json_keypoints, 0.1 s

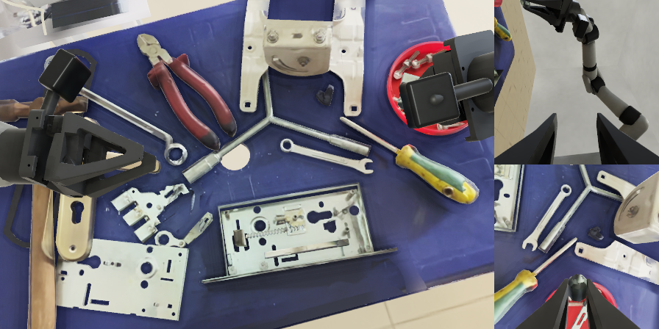R 528 -110 114, 12 58 -81, 90 28 34, 15. L 427 174 191, -1 -99 10, -1 10 99, 34. Camera 292 30 674, 26 7 -96, 5 -100 -6
{"right": {"points": [512.9, -179.2, 210.8, 512.1, -114.7, 108.2, 543.4, -104.8, 120.1]}, "left": {"points": [428.7, 292.9, 179.3, 427.1, 176.2, 218.3, 427.6, 170.8, 164.3]}}

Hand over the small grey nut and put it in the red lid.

{"right": {"points": [525.8, -177.7, 208.9, 538.4, -125.5, 101.1, 555.5, -118.2, 108.5]}, "left": {"points": [426.5, 295.0, 177.5, 425.2, 177.6, 214.7, 425.2, 173.1, 160.2]}}
